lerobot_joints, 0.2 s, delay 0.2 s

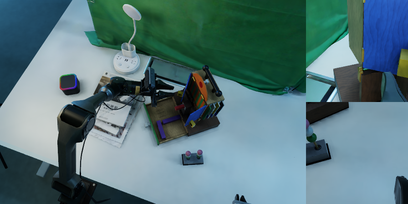R joints 9 16 -17 -4 41 5, 165 -280 162, 80 8 -60, 10 -100 0, 12. L joints -7 121 -81 85 -63 -52, 475 69 160, 35 -92 -19, -93 -36 0, 24. Camera 31 -19 1020, 39 15 -91, 35 -94 0
{"right_j1.pos": 9.4, "right_j2.pos": 16.4, "right_j3.pos": -16.7, "right_j4.pos": -4.3, "right_j5.pos": 41.2, "right_j6.pos": 5.1, "right_grip.pos": 12, "left_j1.pos": -7.3, "left_j2.pos": 121.5, "left_j3.pos": -80.8, "left_j4.pos": 85.2, "left_j5.pos": -62.6, "left_j6.pos": -52.1, "left_grip.pos": 24}

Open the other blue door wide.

{"right_j1.pos": 9.4, "right_j2.pos": 16.4, "right_j3.pos": -16.7, "right_j4.pos": -4.3, "right_j5.pos": 41.2, "right_j6.pos": 5.1, "right_grip.pos": 11, "left_j1.pos": -15.6, "left_j2.pos": 111.7, "left_j3.pos": -63.0, "left_j4.pos": 65.0, "left_j5.pos": -51.9, "left_j6.pos": -38.2, "left_grip.pos": 24}
